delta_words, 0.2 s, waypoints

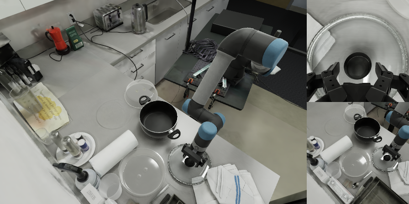R 209 991 351, -14 98 -15, -75 0 66, 70. Camera 1048, 0 79 61, 100 0 0

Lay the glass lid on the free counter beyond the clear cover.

R right 0 tipaway 0 close 40
